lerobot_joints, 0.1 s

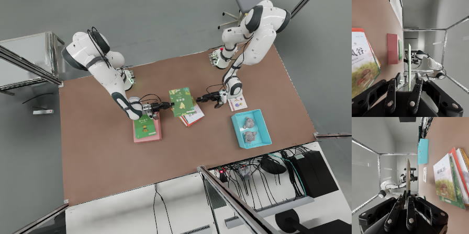R joints 5 14 16 -143 111 102 -71, 400 -113 238, 5 100 0, 1 0 -100, 6. L joints -10 19 -13 -136 -106 102 67, 410 97 237, -4 -100 0, 0 0 100, 45. Camera 696 -162 1167, -20 5 -98, 24 97 0
{"right_j1.pos": 5.1, "right_j2.pos": 14.1, "right_j3.pos": 15.9, "right_j4.pos": -143.2, "right_j5.pos": 111.4, "right_j6.pos": 102.1, "right_j7.pos": -70.8, "right_grip.pos": 7, "left_j1.pos": -9.8, "left_j2.pos": 19.0, "left_j3.pos": -12.8, "left_j4.pos": -135.6, "left_j5.pos": -105.7, "left_j6.pos": 102.4, "left_j7.pos": 67.3, "left_grip.pos": 53}

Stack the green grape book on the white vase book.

{"right_j1.pos": 5.6, "right_j2.pos": 14.7, "right_j3.pos": 16.0, "right_j4.pos": -142.2, "right_j5.pos": 111.7, "right_j6.pos": 102.4, "right_j7.pos": -70.3, "right_grip.pos": 0, "left_j1.pos": -9.8, "left_j2.pos": 19.0, "left_j3.pos": -12.8, "left_j4.pos": -135.6, "left_j5.pos": -105.7, "left_j6.pos": 102.4, "left_j7.pos": 67.3, "left_grip.pos": 52}
